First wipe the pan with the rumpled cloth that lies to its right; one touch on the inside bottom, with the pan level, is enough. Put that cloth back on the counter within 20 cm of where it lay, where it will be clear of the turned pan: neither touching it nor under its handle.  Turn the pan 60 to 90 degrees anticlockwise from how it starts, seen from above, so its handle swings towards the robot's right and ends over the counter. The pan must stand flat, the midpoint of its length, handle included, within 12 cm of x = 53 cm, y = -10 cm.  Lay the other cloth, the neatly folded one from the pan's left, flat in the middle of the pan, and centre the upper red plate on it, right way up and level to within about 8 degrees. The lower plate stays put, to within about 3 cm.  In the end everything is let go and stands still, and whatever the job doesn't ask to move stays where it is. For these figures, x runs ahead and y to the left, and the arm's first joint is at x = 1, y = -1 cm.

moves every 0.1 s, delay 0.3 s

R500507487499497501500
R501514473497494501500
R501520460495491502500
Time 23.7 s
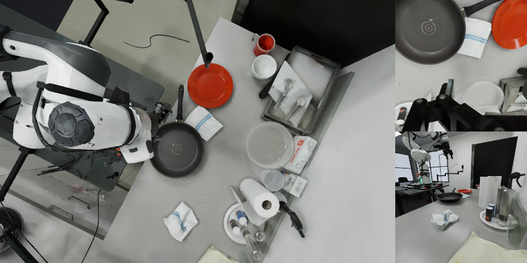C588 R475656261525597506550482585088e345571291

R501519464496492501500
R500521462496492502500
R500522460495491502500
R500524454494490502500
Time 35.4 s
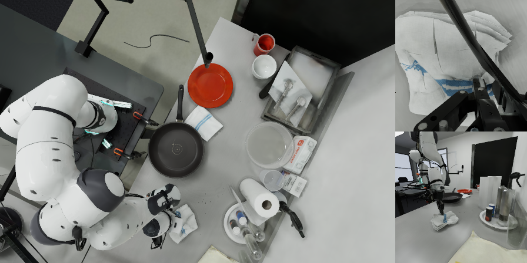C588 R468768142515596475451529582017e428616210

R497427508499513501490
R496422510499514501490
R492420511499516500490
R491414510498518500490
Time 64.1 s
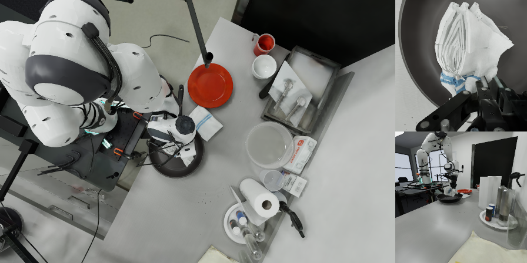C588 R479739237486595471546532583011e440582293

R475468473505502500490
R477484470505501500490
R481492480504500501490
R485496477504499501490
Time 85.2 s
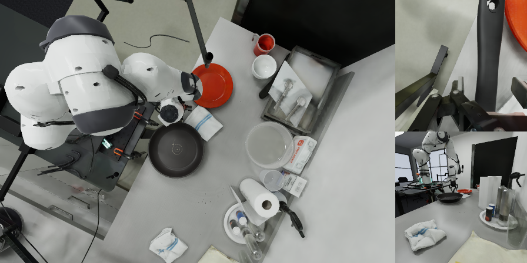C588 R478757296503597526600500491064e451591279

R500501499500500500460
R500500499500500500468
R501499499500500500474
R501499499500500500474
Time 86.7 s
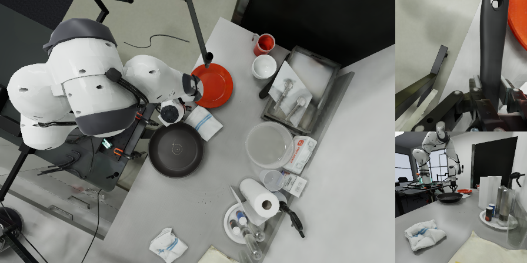C588 R478757295503597526599500490026e451591279

R498484496500496500490
R496480492500495500490
R495480484501494500490
R494481478501494499490
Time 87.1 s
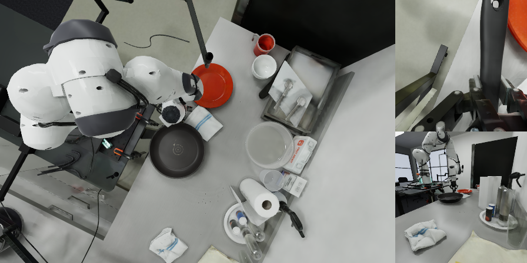C588 R479757295502597526600500491026e451591278

R493483470501493499490
R492485466502492500490
R490487461502489500490
R489488459502488500490
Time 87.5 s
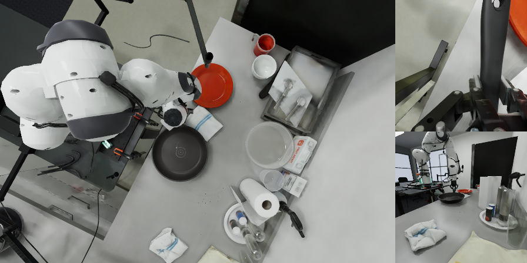C588 R480755290501597525600500497026e450589276

R488488457502487500490
R486488457502485500490
R488488470503488500490
R487488470503488499490
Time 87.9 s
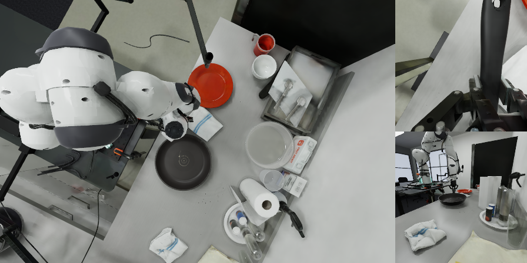C588 R479755277498597524600500506026e448587272

R486488469503487499490
R488488476503489499490
R487488471503488499490
R486488468503487499490
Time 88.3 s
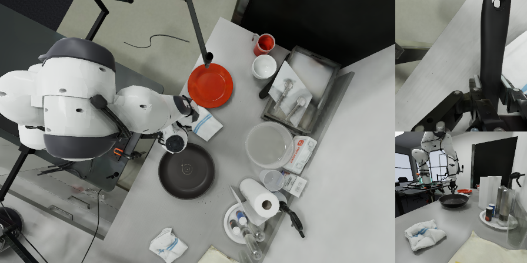C588 R476755264495597524598501518026e447587267

R488488475502489499490
R487488471502488499490
R487488469503487499490
R489488476503489499490
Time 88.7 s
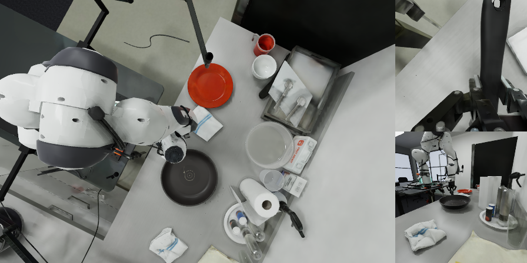C588 R473755254492597523596501529026e447587264

R488488472503489499490
R488489468503487499490
R491489474503489499490
R491490470503489499490
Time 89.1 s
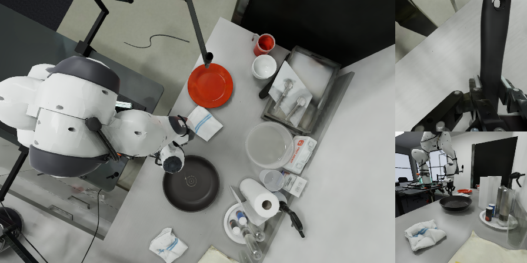C588 R469755244489597522592502539026e446587260

R490490467503488499490
R493491474502490499490
R492492470502488499490
R490493466502486499490
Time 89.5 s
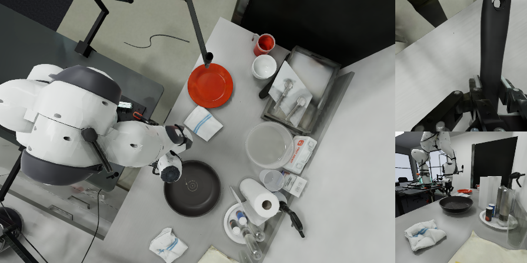C588 R464754235486597521587502549026e445587256

R493494473503488499490
R491495469503487499490
R489496465503486499490
R492496471502488499490
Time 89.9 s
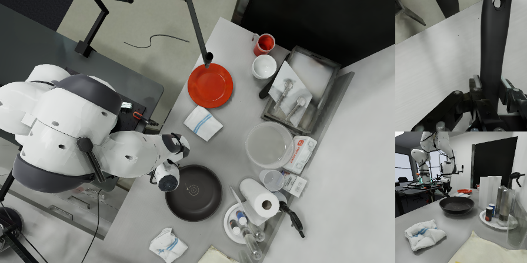C588 R460753224484597519580502560026e443587252

R490497468502487500490
R489497465502485500490
R492497472502487500490
R490497468502485500490
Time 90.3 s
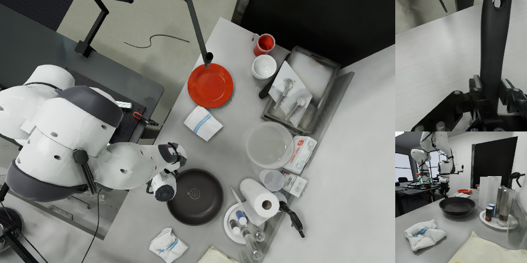C588 R456753216482597517573501568026e442587249

R489497465502482500490
R492497471502485500490
R492499472503484499490
R493501474503483500490
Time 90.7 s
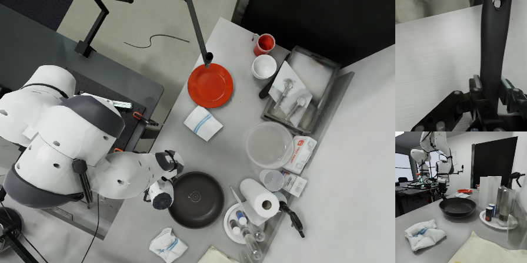C588 R451753205479597514562502578026e441589245

R494502475502483500490
R496501480502485500490
R497503484502486500490
R499503487502486500490
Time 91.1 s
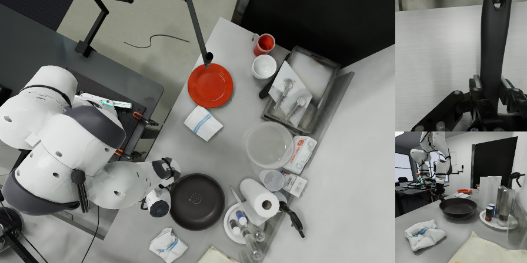C588 R447753197478597512552501585026e441590241

R499504489501487500490
R500504490501488499490
R500503491501489499490
R500503492502489500490
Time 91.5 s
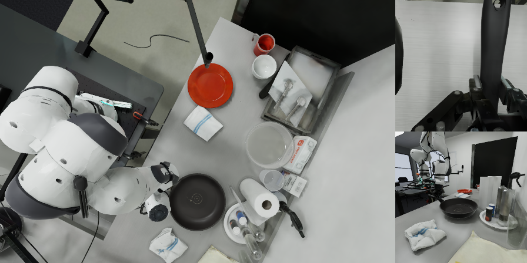C588 R445755192476597510543501590026e441592239

R501503492502489500490
R502502494502490500490
R503500497501492499490
R503499499501494499490
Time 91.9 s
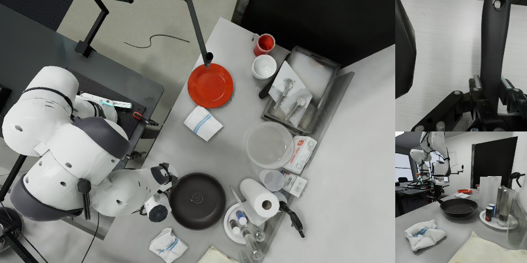C588 R444757189475597508535501594026e441594237

R504498501502495499490
R504498502502496499490
R504498502502496499490
R504498502501497499490
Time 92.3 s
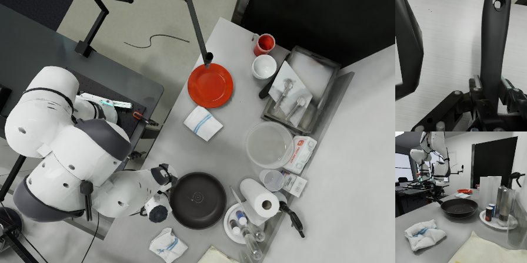C588 R443757188475597507532501595027e441595236

R503498502
R502498502
R502498502
R501498502
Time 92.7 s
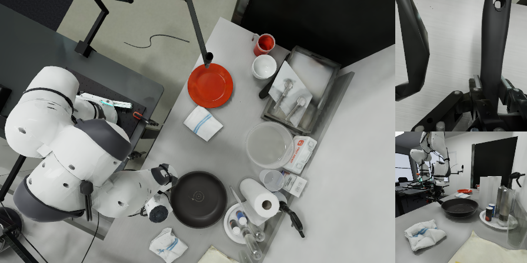C588 R444757188475597507529501596027e441595236

R501498502
R501498502
R501498501
R500498501
R500498501
R500498501
R499498501
R499498501
R499498501501501500534
R499498501501501500534
R499499501500501500533
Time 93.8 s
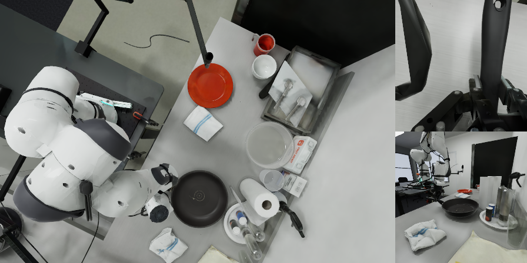C588 R444757188476597507528500596027e441594236

R497501501500501501525
R495504501500501501516
R495505501500501502507
R496505499
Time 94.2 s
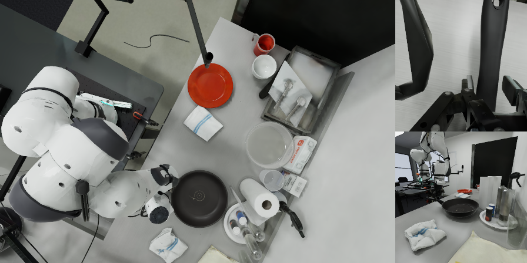C588 R446756188477597507528500596049e441593237

R498504498
R498504497
R499504497
R500503497
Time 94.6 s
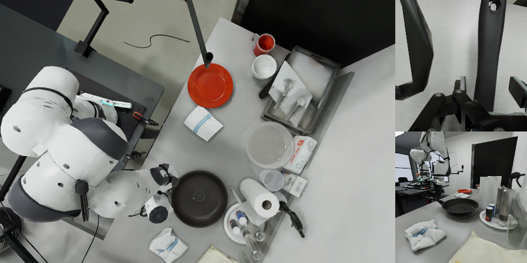C588 R445756189476597508529499596060e441593237

R501502497
R503501497
R509478495
R514454495
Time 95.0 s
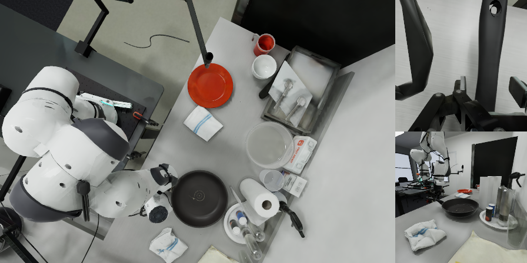C588 R444756189475597508529499596060e441594237

R525440505501496499500
R534433516502493498500
R536449529503489497500
R532467538504486497500
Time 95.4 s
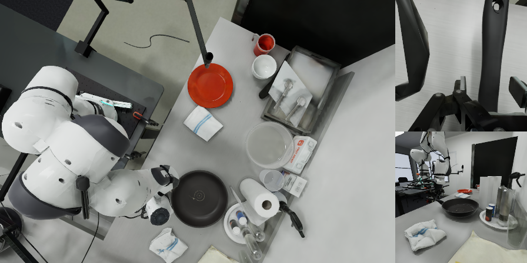C588 R447750186475596507529501596060e440590240

R527484542504484497500
R515493533503488498500
R515497532503487498500
R517497531503485497500
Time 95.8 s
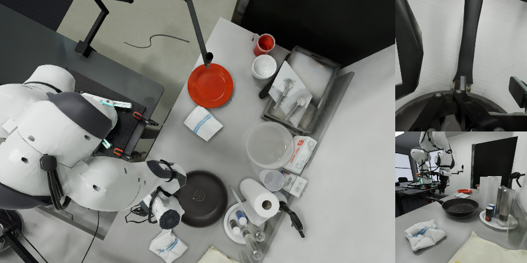C588 R459739192477597507520498598060e437583247

R523497534504483497500
R519496528503486497500
R522496528502485496500
R524497529502484496500
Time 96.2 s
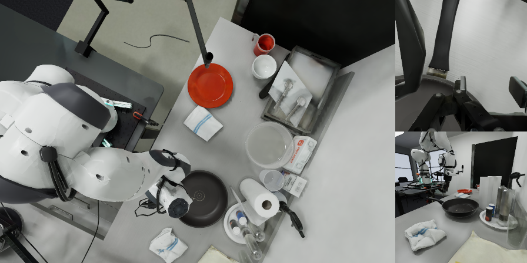C588 R467740203478597508507494600060e437582250

R529497532503482495500
R523497525502485496500
R525497524502485496500
R527498525502484496500
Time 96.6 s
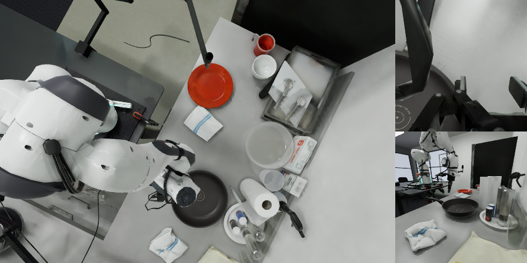C588 R474740211479597508497491600060e438582252

R531499528503482495500
R525499522502485496500
R526501523502485496500
R528503524502484496500
